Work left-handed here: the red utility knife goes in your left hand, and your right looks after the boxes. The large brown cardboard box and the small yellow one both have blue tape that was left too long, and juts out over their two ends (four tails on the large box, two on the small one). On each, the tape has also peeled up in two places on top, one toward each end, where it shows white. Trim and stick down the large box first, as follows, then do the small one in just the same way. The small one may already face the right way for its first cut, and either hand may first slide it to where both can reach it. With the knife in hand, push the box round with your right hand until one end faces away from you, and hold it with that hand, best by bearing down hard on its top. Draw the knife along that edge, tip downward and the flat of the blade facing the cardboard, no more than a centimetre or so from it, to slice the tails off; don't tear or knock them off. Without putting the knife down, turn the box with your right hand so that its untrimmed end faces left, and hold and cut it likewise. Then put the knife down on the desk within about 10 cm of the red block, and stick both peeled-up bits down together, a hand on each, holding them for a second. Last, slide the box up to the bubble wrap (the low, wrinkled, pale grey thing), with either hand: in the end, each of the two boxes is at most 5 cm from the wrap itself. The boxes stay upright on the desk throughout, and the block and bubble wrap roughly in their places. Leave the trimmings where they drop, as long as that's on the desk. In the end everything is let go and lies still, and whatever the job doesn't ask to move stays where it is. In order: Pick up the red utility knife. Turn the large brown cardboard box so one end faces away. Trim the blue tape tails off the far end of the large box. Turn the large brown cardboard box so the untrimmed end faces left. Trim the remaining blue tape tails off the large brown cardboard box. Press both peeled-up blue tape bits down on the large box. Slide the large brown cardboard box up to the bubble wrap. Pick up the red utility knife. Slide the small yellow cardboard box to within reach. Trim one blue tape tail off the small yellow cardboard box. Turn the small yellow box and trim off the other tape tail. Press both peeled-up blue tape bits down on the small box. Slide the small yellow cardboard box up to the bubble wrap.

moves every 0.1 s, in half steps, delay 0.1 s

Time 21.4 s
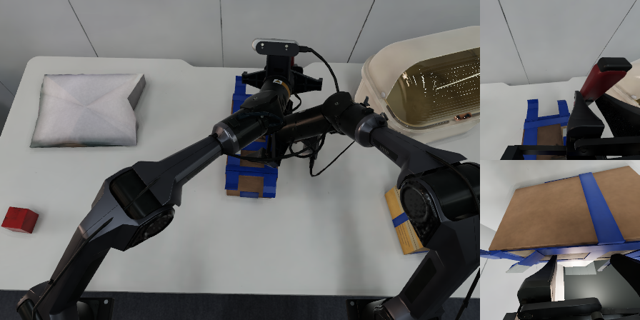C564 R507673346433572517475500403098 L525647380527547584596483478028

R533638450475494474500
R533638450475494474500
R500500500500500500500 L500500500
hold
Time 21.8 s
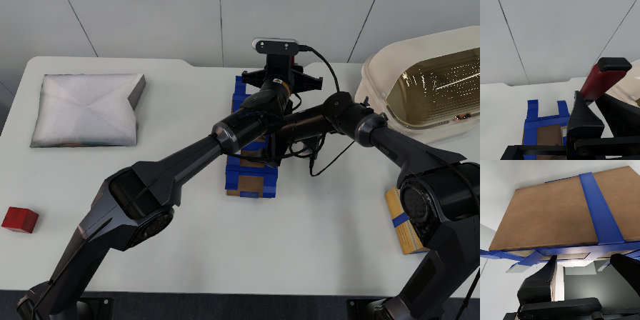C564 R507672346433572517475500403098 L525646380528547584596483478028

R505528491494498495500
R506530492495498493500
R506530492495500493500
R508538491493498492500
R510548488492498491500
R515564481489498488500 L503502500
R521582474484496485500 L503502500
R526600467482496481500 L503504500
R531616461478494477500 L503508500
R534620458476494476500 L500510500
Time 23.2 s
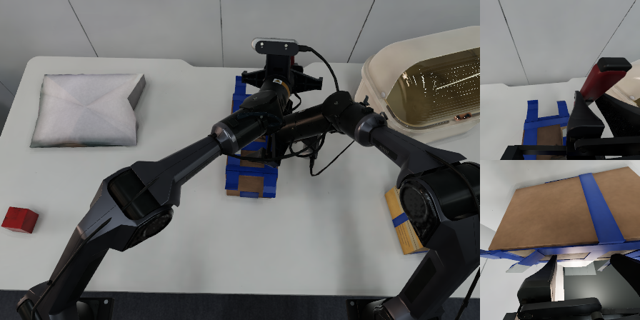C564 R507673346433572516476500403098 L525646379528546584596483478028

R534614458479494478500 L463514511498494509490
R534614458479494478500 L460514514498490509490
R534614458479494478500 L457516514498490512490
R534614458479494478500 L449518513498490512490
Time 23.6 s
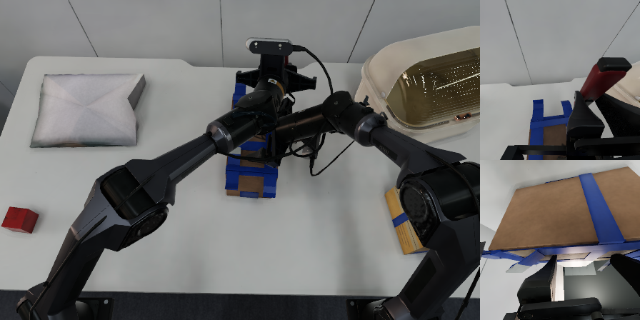C564 R507673346433572516476500403098 L522647380526546585596484479028

R534614458479494478500 L437518514498490512490
R534614458479494478500 L427516513498492509490
R534614458478494477500 L420512513498494509490
R534614458478494477500 L413510512499496507490
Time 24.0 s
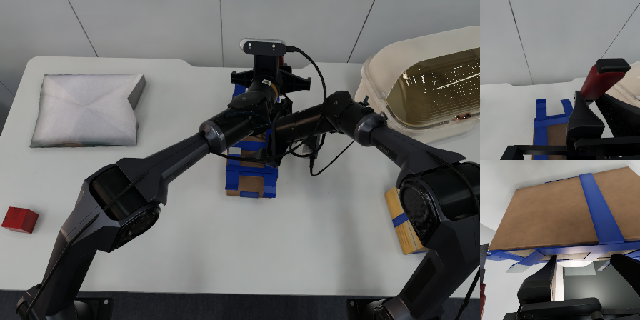C564 R507673346433572516476500403098 L517647380526546585596484479028

R534614458478496480500 L427508505500500500490
R534614458478494480500 L446506500
R534614458479494478500 L457504496498504496490
R534614458479494478500 L460508499498500499490
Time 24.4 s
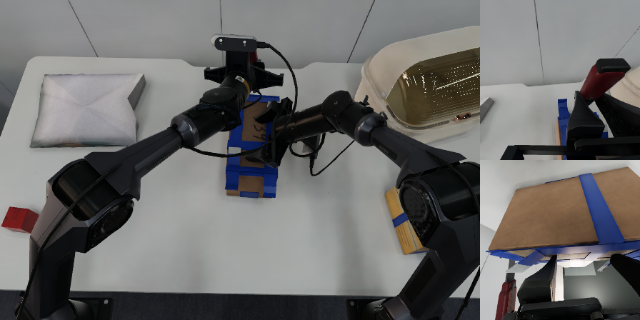C564 R507673346433573516476500403098 L504646382525546585597485480028

R534614458478494480500 L459512503497496503490
R534614458478494480500 L460514509499492507490
R534614458479494478500 L458516510500492510490
R534614458479494478500 L454516509500492510490
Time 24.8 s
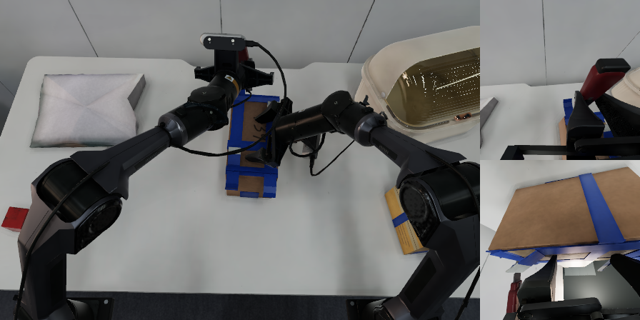C564 R507673346433573516476500403098 L500646382525546585597484480028

R534614458478496480500 L446516510498492512490
R534614458478496480500 L436516510497490510490
R536614459476496478500 L426516512498488512490
R534614458476496478500 L420510513497490510490
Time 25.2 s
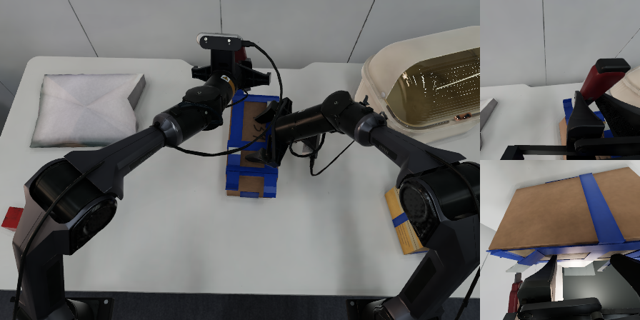C564 R507673346433573516477500403098 L498646382527545585596484478028

R536614459476496478500 L423504510498492509490
R536614459476496478500 L442482502497498503490
R536614459476496478500 L460468499497502497490
R536614459476496478500 L481472495497506497490
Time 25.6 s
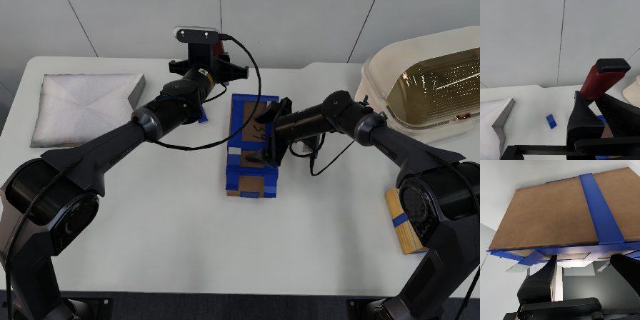C564 R507673346433573516477500403098 L486643385521546586598488482028

R536614459478496480500 L487478494495504496490
R536614459478496480500 L487482497497504497490
R536614459476496478500 L488480498
R534614458476496478500 L493478499500502497490
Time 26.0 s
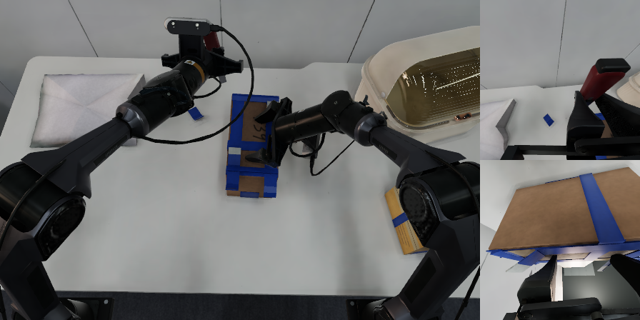C564 R507673346433573516477500403098 L484639384525547585597485479028

R536614459476498478500 L492480501500502497490
R536614459478496480500 L494486501
R534614458478496480500 L494488501
R536614459476496478500 L493488502498502496490
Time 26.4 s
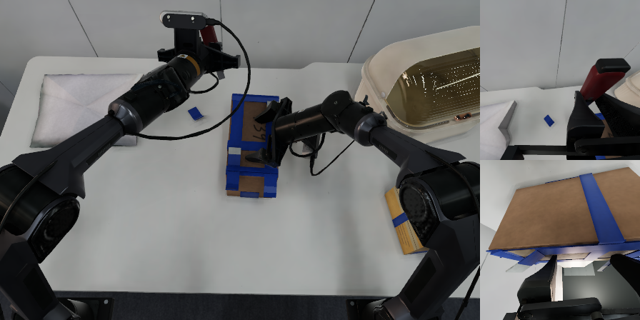C564 R507673346433573516477500403098 L483635384527547584596485478028

R536614459476496478500 L493486502
R536614459476498478500 L493488502
R534614458478496480500 L497492500
R534614458478496480500
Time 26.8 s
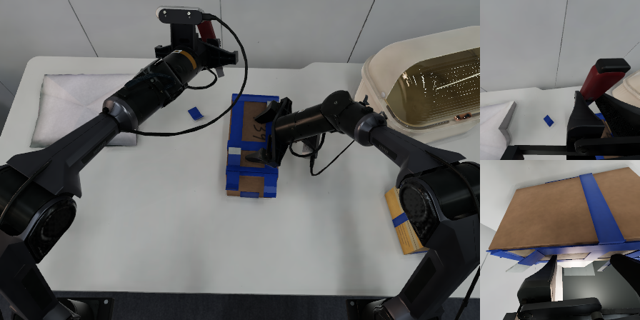C564 R507673346433573516477500403098 L482633384528547584596483477028

R536614459476496478500
R536614459476496478500
R536614459476498478500
R536614459478496480500
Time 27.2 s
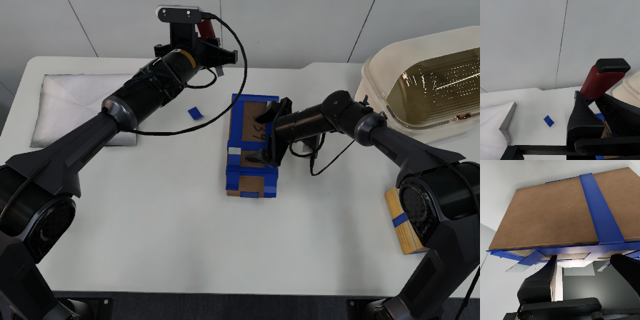C564 R507673346433573516477500403098 L482633384528547584596483477028

R534614458478496480500
R534614458476496478500
R532602464479498481500 L499502492499502502490
R528592466481498482500 L497502482498504506490
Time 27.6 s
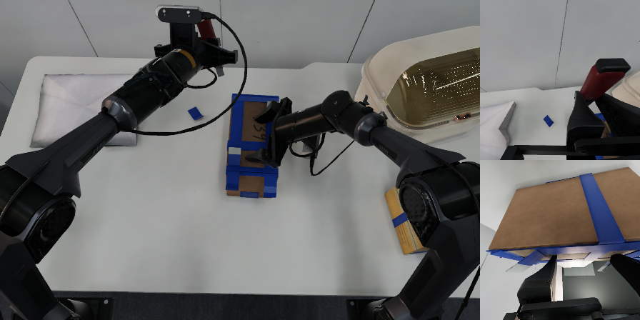C564 R507673346433573516477500403098 L482633384528547584596483477028

R520566475486500489500 L496506461494508511490
R513540484491500492500 L497512443489512517490
R509516489493502497500 L498518429485518519490
R505488494494502498500 L504522418484522520490
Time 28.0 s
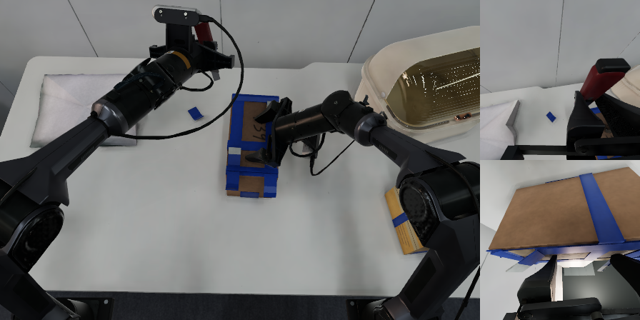C564 R507673346433573516477500403098 L481631379529550582596487473028

R507464495498500496500 L510522415482526519490
R508438496501496496500 L512522412483528517490
R499430504519476492500 L514522413486532517490
R491432511537458489500 L515524412486532514490
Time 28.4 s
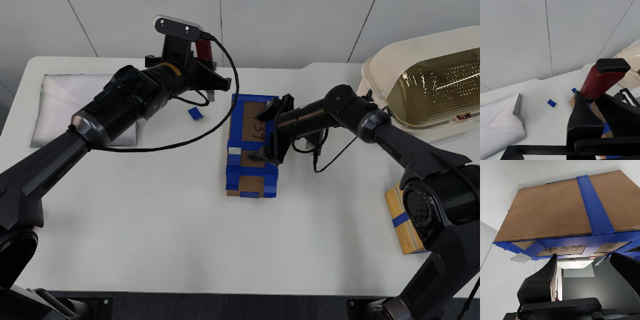C564 R508668346435574515479501402098 L481631366535559573592493461028

R482456516558434480494 L516522413487534513490
R475474518573416474494 L518522411487536510490
R466488519579406472492 L519520413488536508490
R466500519581402470494 L520520411489538507490
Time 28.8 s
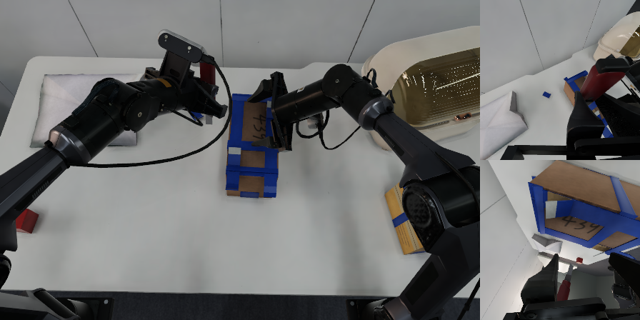C564 R506659350436575516515533407092 L483632352545564562583496445028

R467504522579400469493 L522520412491538505490
R467504522579400469495 L523518411493540502490
R467506522578400468493 L523518411493540499490
R467510522579398466495 L523516411494540498490
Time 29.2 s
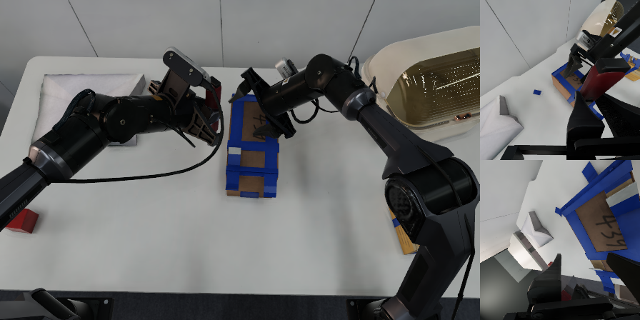C564 R501659354440578515564559451083 L486632339556566550570495429028

R466514524577396465493 L523514411495540496490
R464516525577396465494 L520512411497540495490
R466520524575396465493 L520510411499540492490
R466522524573396464495 L520508411499538489490
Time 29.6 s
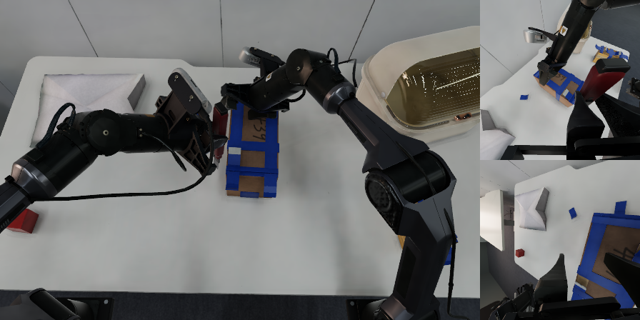C564 R496661358445582515583552521074 L489632325568564536552493415028

R467524525571394463493 L520506418500536487490
R466526526571394463495 L518504424500534487490
R466530526566398463493 L514506442500526490490
R466534524563402463495 L510508456498518493490
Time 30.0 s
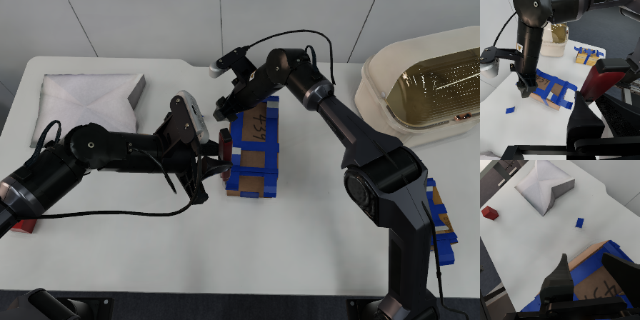C564 R491665363451586517558517580065 L492630313578557524534493406028

R469546519548422469500 L504510473495510496490
R473554514534440476500 L501512483493506499490
R477566512517466485500 L500514487493502499490
R477572512506482492500 L502514488493502502490
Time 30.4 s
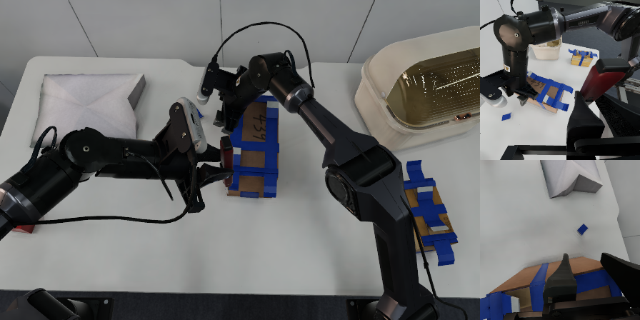C564 R487673365457589517519490598062 L493629311581555521530494405028

R480562512503494497500 L502514488493502502490
R484552510503496497500 L502514488492502501490
R491536508 L499514492494502501490
R496528505 L499512494
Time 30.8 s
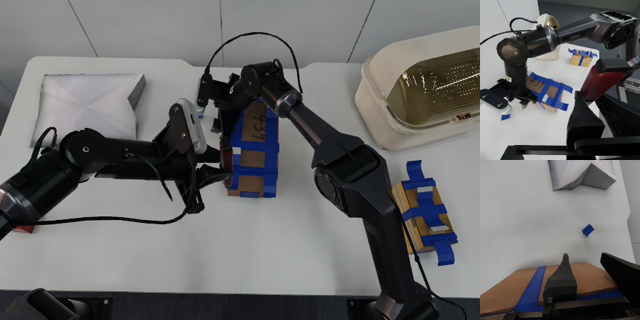C564 R484681366458589516513489599062 L493630310581555521529493405028

R500526503 L503506497
R500524503
R500524503
R500522503
R502522501
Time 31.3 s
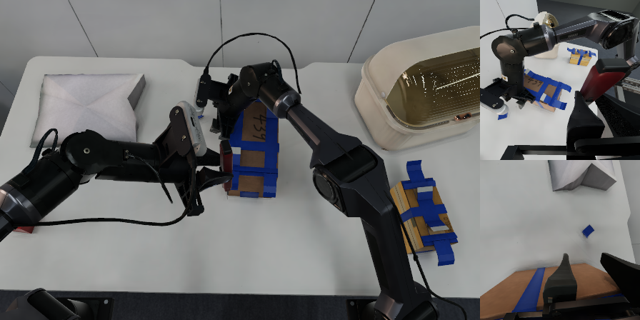C564 R484682366458589516513488598062 L493631309581555520529491405028

R502518501
R514522501497502497500
R526524500497504497500
R551530500493514492500
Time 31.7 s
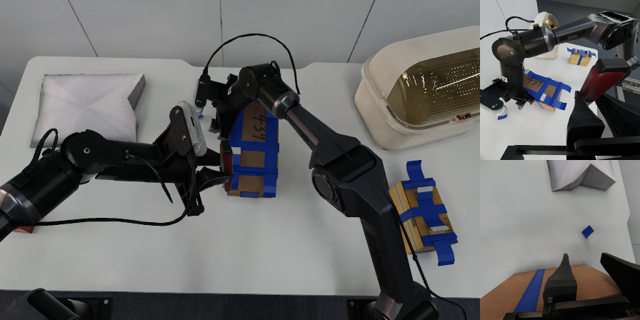C564 R483682367457589517514488598062 L493631309581555519529491405028

R581536501487522487500
R607540504483536483500
R627542505478546480500
R632540502477552481500
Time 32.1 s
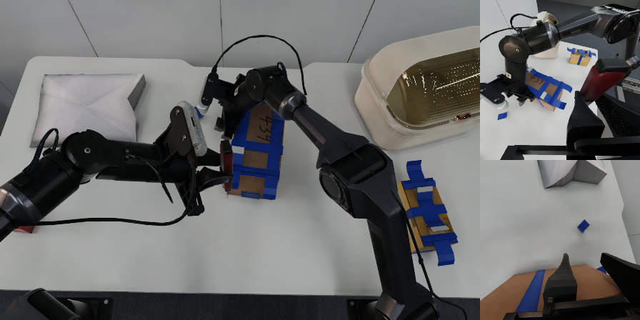C564 R489682368460589521525488596062 L493631309581556519529491405028

R627538495477554484500
R621536484476554486500
R617534476474554487500
R613532465476554488500
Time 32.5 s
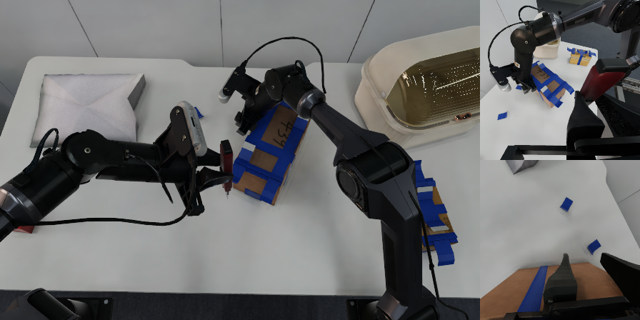C564 R505683371471592526550492586062 L493631309581556519529491405028

R611528458475554490500
R607526450475556493500
R601524445475556493500
R596520439477556494500
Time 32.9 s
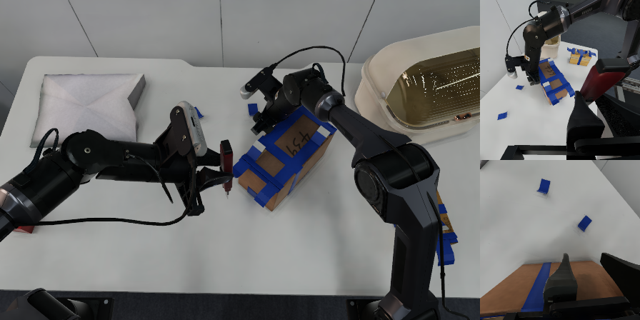C564 R519684368480594527572496569061 L493631309581556519529491405028

R591518432478556495500
R585516427480558496500
R580514423480558496500
R573512420483558496500
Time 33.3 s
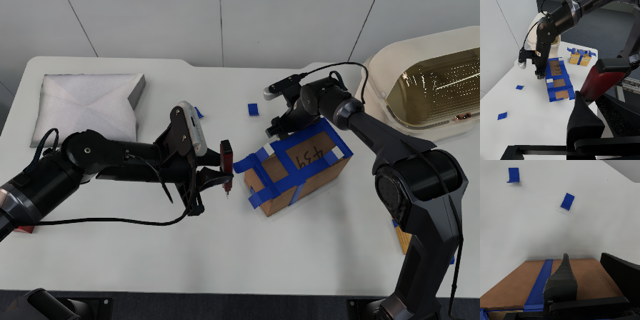C564 R532685361489596525589498545061 L493631309581556519529491405028

R567510418484558495500
R551506433487548494500
R539500449490540497500
R519486487496524499500
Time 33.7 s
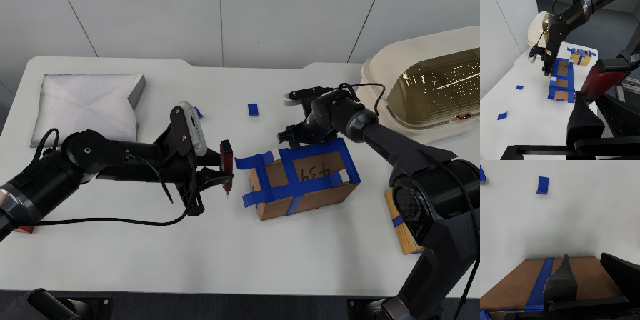C564 R541685352497597524598498520061 L493631309581556519529491405028

R507472516502514501500
R499464533503508503500
R495458545507504503500
R492462535509502505500
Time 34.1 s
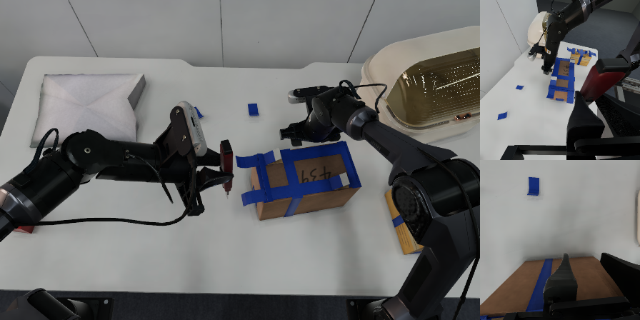C564 R543684354500597522599497513061 L493631309581556519529491405028

R496472517505502504500
R498478506
R497480503
R497480503
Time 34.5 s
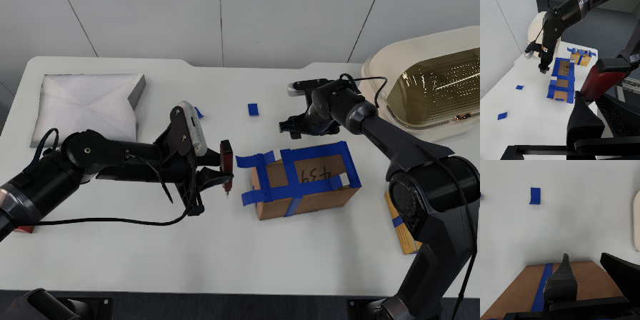C564 R542683357500597524599497513061 L493631309581556519529491405028

R497478503
R497480503
R499484504
R500486503
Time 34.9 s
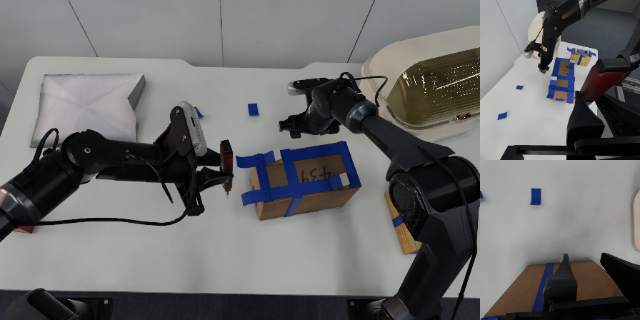C564 R542682357499597524599498512061 L493631309581556519529491405028

R500490503
R500496500
hold
hold
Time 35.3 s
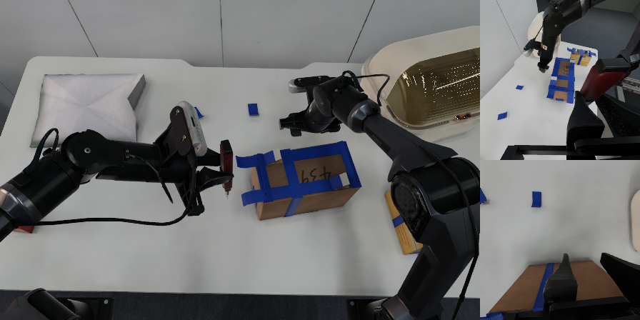C564 R542680357499597525599498512061 L493631309581556519529491405028

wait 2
R500486500
R500472500
R500442497502498501500
R497420495502494501500
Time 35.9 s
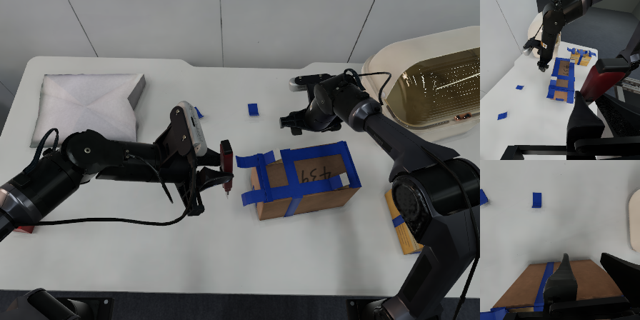C564 R542678357499597525599498512061 L493631309581556519529491405028

R491418480501474506500
R484428466498458509500
R476452447499434514500
R471468438500420516500
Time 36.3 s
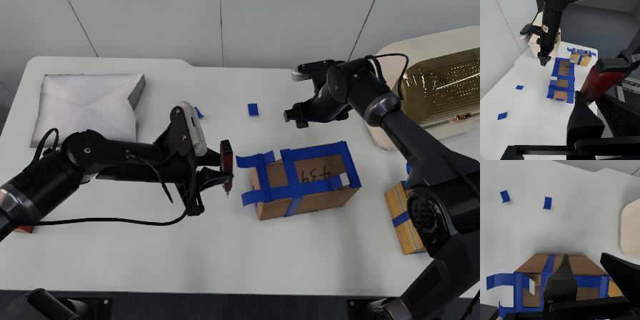C564 R541664354491596525596502527061 L493631309581556519529491405028

R468482428505410519507
R465488425511408522507
R464494424518410525506 L503500500
R462496426524412527500 L506502499
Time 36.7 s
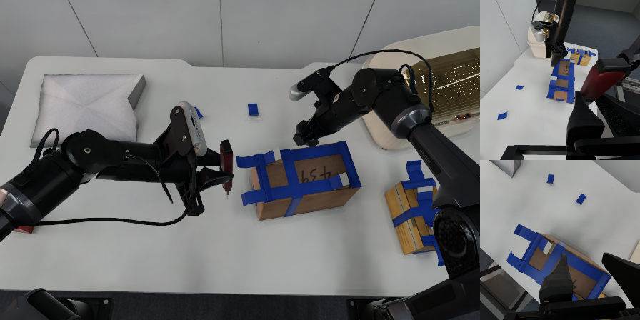C564 R536660343468593518571511569068 L493631309581556519529491405028

R463502431530418527505 L523504498496498499490
R465508435534424528500 L538508495493498499490
R472526452530444524500 L558510498491494498490
R481540466525460517500 L570510500493492497490
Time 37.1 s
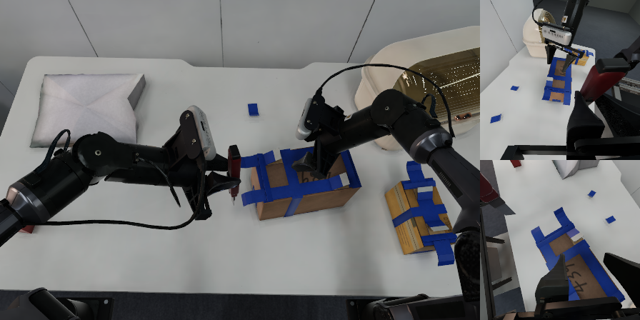C564 R531660330447584511531507595073 L497632307581556516527488405028

R489552486515480510500 L570510503493492497490
R494560498509492505500 L566510504493492497490
R500560503502498501500 L547504505494492498490
R504560501497500497500 L531500507497492497490
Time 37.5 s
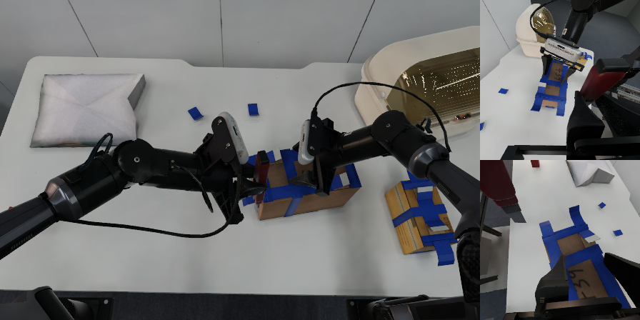C564 R529667327440579511517500598073 L509636306581557514529482406028

R508556493492500494500 L515496510500494497490
R511556486491500492500 L507494511
R514556483489500491500 L502494510
R518564478486498489500 L501492508
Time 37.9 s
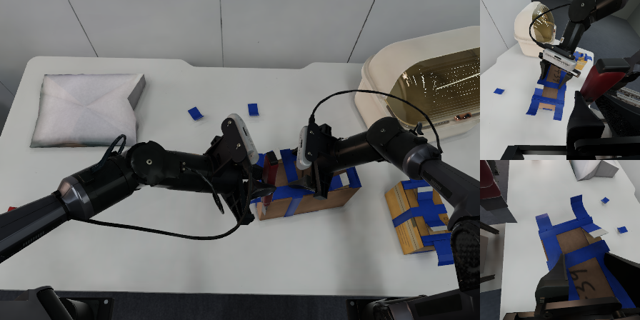C564 R529672327441580510517500599073 L511636306581557514530481407028

R519566477484498487500 L501492508
R517568475484498487500 L501492508
R517568475484498487500 L501494508
R517566475484498487500 L501496506
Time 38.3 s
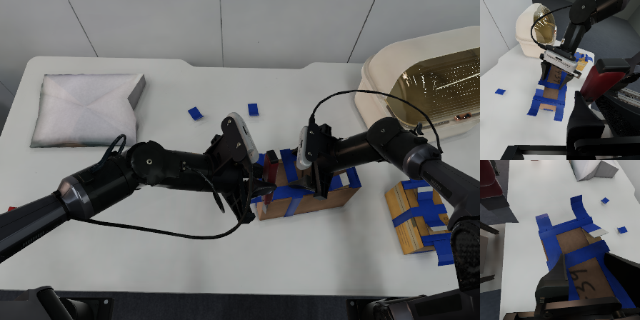C564 R529672327441580510517500599073 L512636306581556515531481407028

R519566477486498489500
R519566477486498489500
R519566477484498487500
R518564478486498489500
R519564477486498489500
R519564477486498489500
R519568474484498487500 L501508498
R518570471483498486500 L501518498
R520578465481496485500 L500538500
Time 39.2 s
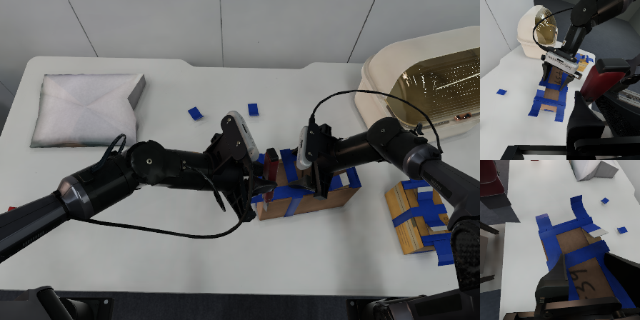C564 R529672327441580510517500599073 L512635307582555517531482407028

R523584459479494485500 L501560498500500503490
R524586455477492484500 L499566504
R525590450475492483500 L497560507
R524590448475492483500 L495542516502500501490
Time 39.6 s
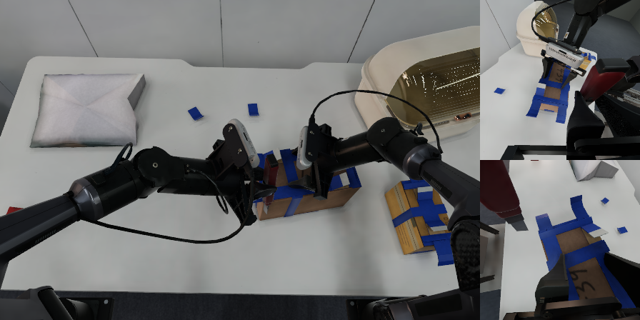C564 R529672327441580510517500599073 L512642307581556517532482407028

R524590448475492483500 L489526527
R526590449475492483500 L486516533506496502490
R526590449475492483500 L486510533507494503490
R524590448475492483500 L486504533509494502490
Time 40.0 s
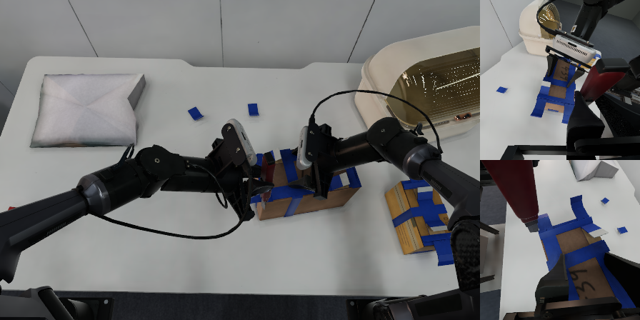C564 R529672327441580510517500599073 L512646311581555519533483407028

R524590448475492483500 L487502538510494503490
R526590449475492483500 L485502547510494503490
R526590449475492483500 L482502557510494503490
R524590448475492483500 L480502566507496503490
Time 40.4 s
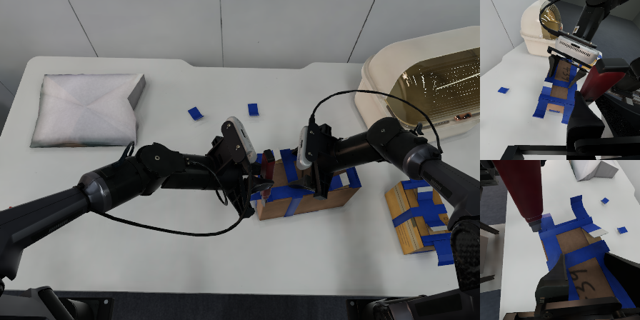C564 R529672327441580510517500599073 L512646312581555519533483407028

R524590448475492483500 L478502578507496503490
R524590448475492483500 L477500589509496505490
R524590448475492483500 L475500601510496503490
R524590448475492483500 L473500607515494504490
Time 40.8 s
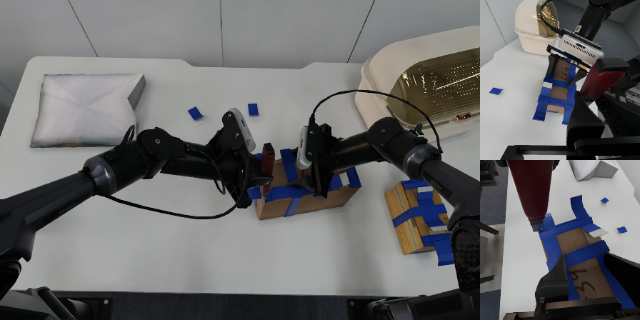C564 R529672327441580511517500598073 L512647315583555510527475407028

R524590448475490483500 L469498611519490505490
R524590445475490483500 L467498604523486506490
R523590446475490483500 L476500565515490504490
R523590446475490483500 L484502536510496503490
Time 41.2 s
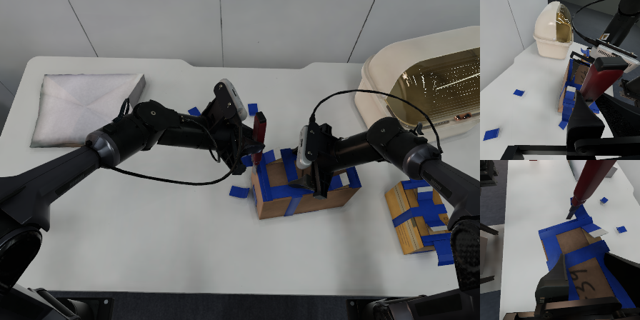C564 R529672327441580511518500598073 L508646332581555520534483408028

R524590445475490483500 L486502533510496503490
R526590446475490483500 L485502537510496503490
R524590448475490483500 L483500550512496504490
R523590446475490483500 L479500560512496504490
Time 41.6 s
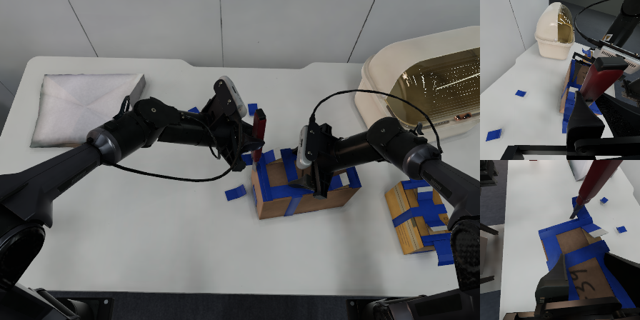C564 R529672327441580511518500598073 L508646334581555520534484407028

R524590445475490483500 L477500564510496503490
R524590445475490483500 L476496552
R523590446475490483500 L479488539499502502490
R524590445475490483500 L476472527496506499490
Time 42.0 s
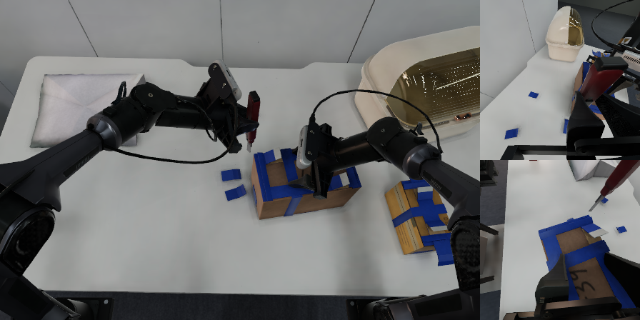C564 R529672327441580511518500598073 L505645345579555527538490408028

R526590446475490483500 L476462514493510499490
R526590446475490483500 L480468502492510501490
R523590446475490483500 L482474501492508501490
R523590446475490483500 L483482499492506501490
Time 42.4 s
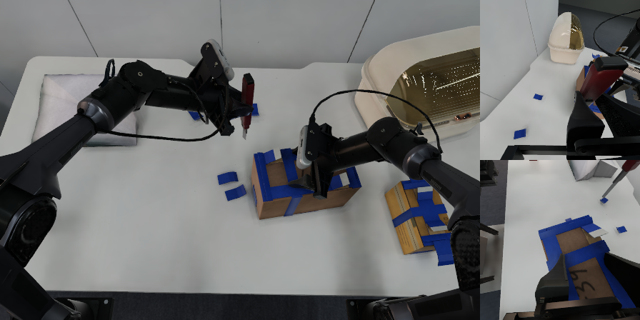C564 R529672327441580511518500598073 L502639349580554524536488407028

R524590445475490483500 L486484499492506501490
R526590446475490483500 L486488499492506501490
R526590446475490483500 L487488497493506499490
R523590446475490483500 L488494498494504501490
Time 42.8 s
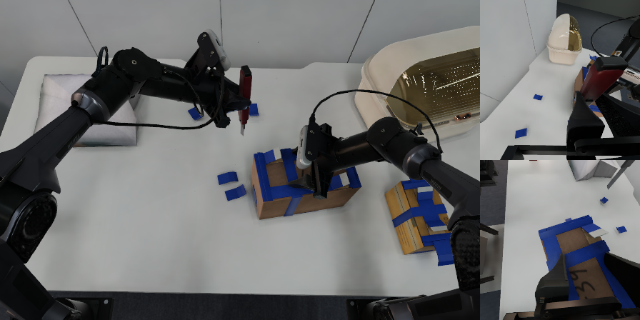C564 R529672327441580511518500598073 L501635350581555521534486407028

R523590446475490483500 L488494498494504501490
R524590445475490483500 L488494498494504501490
R526590446475490483500 L488492498494504501490
R524590448475490483500 L490496497494504501490
